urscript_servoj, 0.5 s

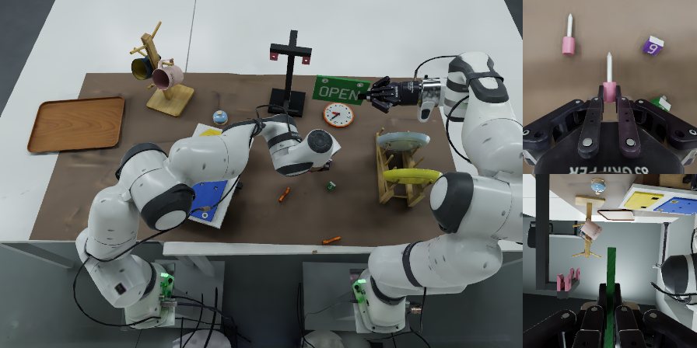R joints -9 -4 -10 -124 73 90 56, 528 -311 320, 14 96 -24, -99 14 -5, 8. L joints -55 27 -13 -99 23 134 -67, 392 -168 62, 25 -5 -97, -15 -99 1, 18. Camera -168 -4 1145, 44 1 -90, 2 -100 0
servoj([-0.1512, -0.0698, -0.1664, -2.1596, 1.2755, 1.5788, 0.9786]) # right
rq_move(231) # right
servoj([-0.9585, 0.4705, -0.2244, -1.7232, 0.4094, 2.3373, -1.1607]) # left
rq_move(204) # left

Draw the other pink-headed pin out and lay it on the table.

servoj([-0.2282, -0.1206, -0.2524, -2.2156, 1.1637, 1.4631, 0.8975]) # right
rq_move(255) # right
servoj([-0.9863, 0.5650, -0.2046, -1.6637, 0.4647, 2.3684, -1.2050]) # left
rq_move(255) # left
